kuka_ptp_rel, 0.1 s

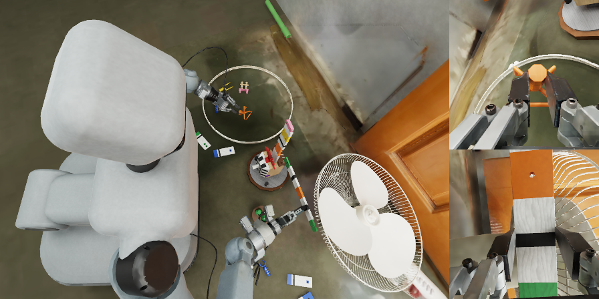R joints 157 -44 105 99 -20 -35 45, 462 -36 309, 86 50 -7, 6 2 100, 40. L joints 116 -57 -56 -89 12 -36 17, 258 451 204, 83 -28 -49, -55 -58 -61, 15. Camera 159 -190 1290, 1 38 -93, 100 -3 0

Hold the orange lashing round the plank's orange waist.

R: GRIP(0.0)
L: PTP_REL {A1 0.23, A2 -1.92, A3 0.05, A4 -1.92, A5 4.02, A6 -0.47, A7 -2.36}
L: GRIP(0.0)
